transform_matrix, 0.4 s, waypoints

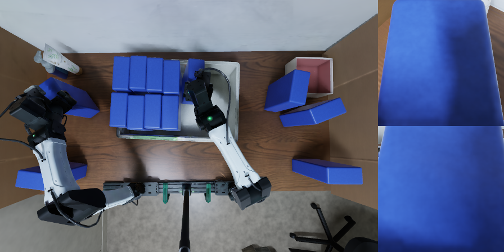R 510 -44 214, 74 11 -66, -1 -98 -18, 67. L 441 546 226, 62 46 -63, 60 -80 0, 93. Camera 289 -12 867, 6 0 -100, -1 -100 0
right matrix: 0.671 -0.006 0.741 0.510 -0.135 -0.984 0.114 -0.044 0.729 -0.177 -0.662 0.214; gripper: 0.067
left matrix: 0.510 0.595 0.621 0.441 0.377 -0.804 0.460 0.546 0.773 -0.001 -0.634 0.226; gripper: 0.093

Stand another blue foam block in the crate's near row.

right matrix: 0.655 -0.008 0.756 0.513 -0.153 -0.981 0.122 -0.042 0.740 -0.195 -0.643 0.218; gripper: 0.056
left matrix: 0.532 0.595 0.603 0.436 0.387 -0.804 0.451 0.542 0.753 -0.006 -0.658 0.190; gripper: 0.080
